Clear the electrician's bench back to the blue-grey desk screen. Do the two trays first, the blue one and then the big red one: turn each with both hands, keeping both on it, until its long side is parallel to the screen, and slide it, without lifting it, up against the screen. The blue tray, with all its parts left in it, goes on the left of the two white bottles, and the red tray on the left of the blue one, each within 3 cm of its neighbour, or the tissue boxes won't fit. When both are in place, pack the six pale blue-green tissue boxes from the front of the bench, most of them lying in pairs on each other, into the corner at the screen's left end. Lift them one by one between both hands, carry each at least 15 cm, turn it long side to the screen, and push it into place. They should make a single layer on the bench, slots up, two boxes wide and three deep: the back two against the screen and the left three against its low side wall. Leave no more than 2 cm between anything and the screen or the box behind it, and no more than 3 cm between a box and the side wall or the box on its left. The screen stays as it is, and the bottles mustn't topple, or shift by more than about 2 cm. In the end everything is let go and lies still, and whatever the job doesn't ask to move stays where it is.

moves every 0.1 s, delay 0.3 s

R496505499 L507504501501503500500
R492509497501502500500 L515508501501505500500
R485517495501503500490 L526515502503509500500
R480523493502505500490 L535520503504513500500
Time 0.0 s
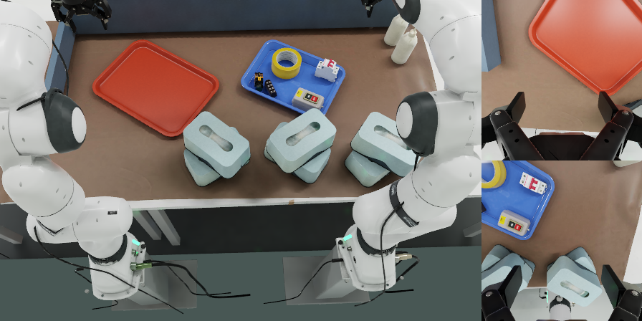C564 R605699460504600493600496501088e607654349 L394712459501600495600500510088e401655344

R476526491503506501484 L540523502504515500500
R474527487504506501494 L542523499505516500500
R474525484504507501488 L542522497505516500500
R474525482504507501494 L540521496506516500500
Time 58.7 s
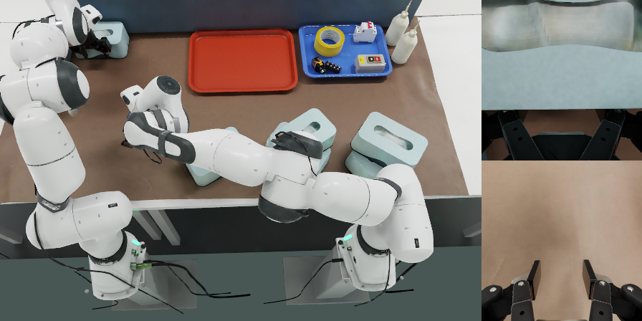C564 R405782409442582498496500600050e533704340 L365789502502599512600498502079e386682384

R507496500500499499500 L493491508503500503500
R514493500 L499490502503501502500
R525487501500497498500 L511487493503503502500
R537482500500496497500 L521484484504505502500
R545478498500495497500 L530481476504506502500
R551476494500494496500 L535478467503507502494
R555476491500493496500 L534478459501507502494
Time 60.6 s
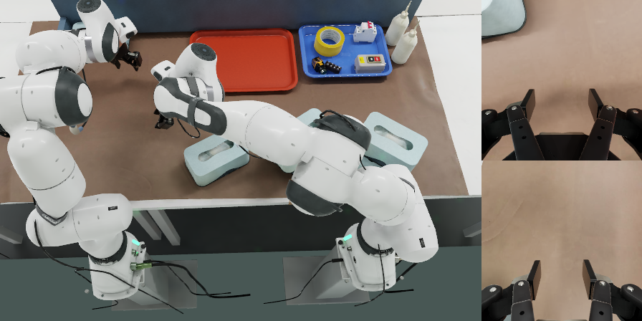C564 R437762414449586494487499599050e550677335 L401780481504599515598499481067e398664364

R555489484499492496500 L530484455501507500494
R555489484498491496500 L529484454501507500500
R555489483498491496500 L529484455501507500500
R553490483498491496500 L528485456502507500500
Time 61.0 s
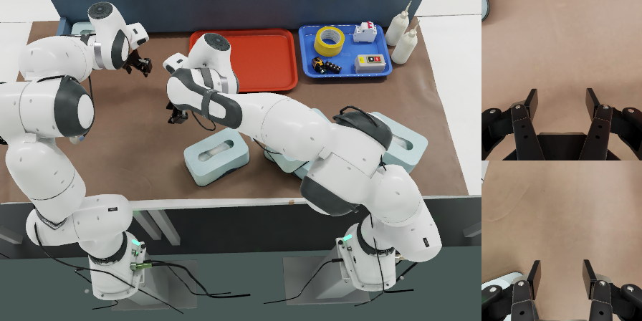C564 R449755415452587494483498599050e557670333 L413777472505599516597499474061e401660356

R553490482498491497500 L528485455502507500494
R552491481498491497500 L528485455502507501494
R551492480497491497500 L527486456502507501495
R550494480497491497500 L527486457502506501500
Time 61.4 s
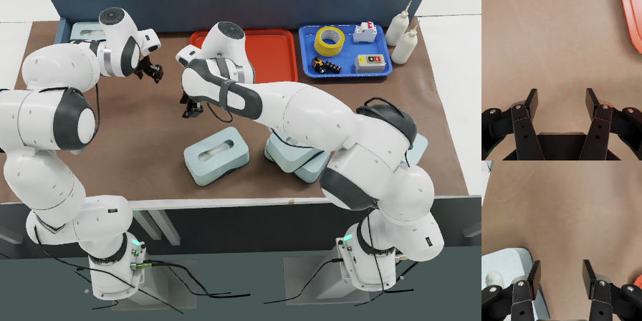C564 R461749416455589493480498598050e567663333 L424774463507599516595499467061e405657348

R550497479496492498500 L526486457501506500500
R549502478495492498500 L526486457501506500500
R548506477495492499500 L526487456501506501500
R547510477495492500500e590497547 L526487455501507501500
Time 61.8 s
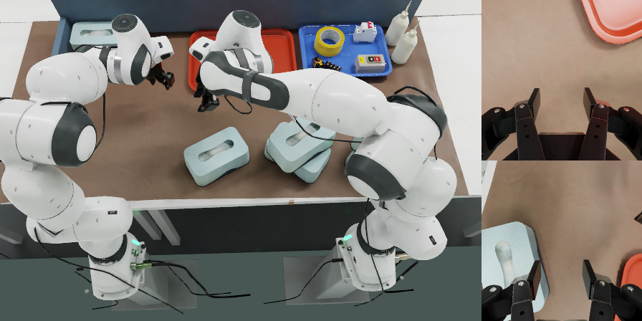C564 R473743418459591493474496597050e579658336 L436771454508598516592499461056e407655340

R546511476496492501500e587501542 L526487454501506501500
R541510474496492502500 L524487455500506501500
R539509473497491503500 L523487455500506501500
R539508476498491502500 L523487456500505502500
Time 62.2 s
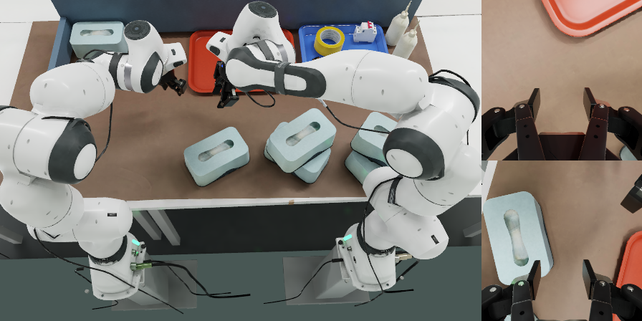C564 R488742419465593492472498596050e596654345 L448768446510598517589499454056e409654333

R540508477499491501500 L523488457500505502500
R542508477499491500500 L523488457501505501500
R543508477500491499500 L524489457501504501500
R543507476500491499500 L522489458501504501500
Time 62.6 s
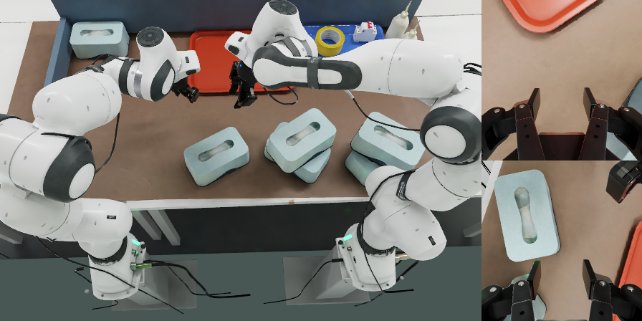C564 R500742419465593489468500595050e613655351 L459765437512598516585499447056e410653326

R543507476500491499500e556515502 L522489458500503502500
R543506476500490499500e557516501 L522489458500503502500
R542506476500490499500 L521490459500503502500
R542505476500490500500 L521490460501503501500
